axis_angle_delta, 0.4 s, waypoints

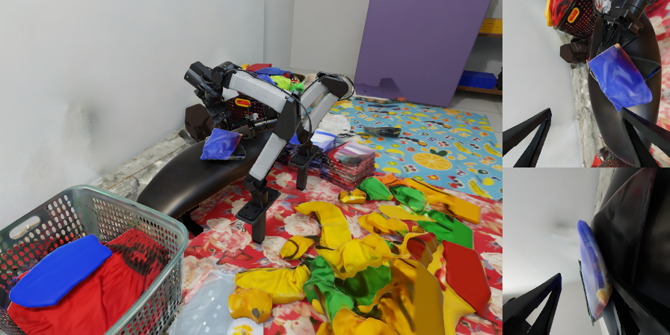R 270 -27 343, 78 58 -23, -23 -8 -97, 68. L 249 160 527, 55 -53 -64, -73 8 -68, 97. Camera -442 953 957, 45 -70 -56, -84 -54 0

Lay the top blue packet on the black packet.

right position: -1.3 -0.8 -2.0; rotation: -0.60 0.80 0.00 20.6; gripper: 6.9
left position: -0.3 -1.4 -0.5; rotation: -0.48 -0.62 0.62 4.8; gripper: 9.8
